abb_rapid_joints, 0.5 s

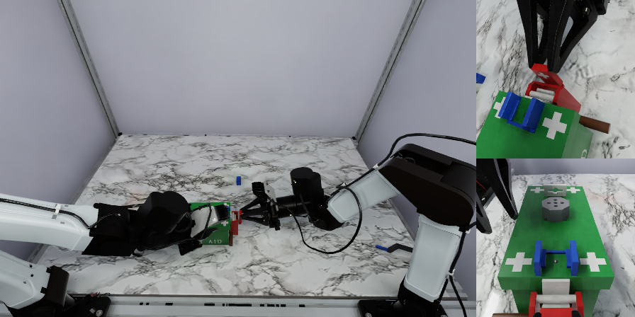R joints 43 107 39 47 -48 -15, 224 -24 103, -4 97 -24, 100 4 0, 17. L joints -70 77 37 3 -16 17, 170 63 125, 52 -63 -58, -85 -35 -40, 23. Camera -175 -1 643, 76 0 -65, 1 -100 1
T_ROB_R: MoveAbsJ [43.1,107.4,38.7,47.2,-47.7,-15.0], vmax, fine, tool0;
T_ROB_R: g_MoveTo 16.8;
T_ROB_L: MoveAbsJ [-70.0,76.9,36.7,2.8,-15.7,16.8], vmax, fine, tool0;
T_ROB_L: g_MoveTo 22.9;

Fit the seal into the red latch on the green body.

T_ROB_R: MoveAbsJ [43.5,107.8,38.8,46.3,-46.8,-15.5], vmax, fine, tool0;
T_ROB_R: g_MoveTo 0.0;
T_ROB_L: g_MoveTo 23.2;
